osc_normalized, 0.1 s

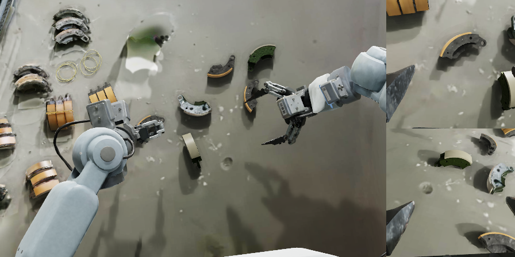R 342 -146 91, -14 79 -59, 96 25 11, 101. L 358 116 88, 27 -17 -95, 12 -97 21, 101. Camera 138 18 1331, 17 -2 -99, -13 -99 0

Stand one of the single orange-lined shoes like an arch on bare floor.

[0.010, -0.048, 0.033, 0.000, 0.000, 0.000, -1.00, 0.008, -0.017, -0.044, -0.006, 0.079, 0.032, -1.00]
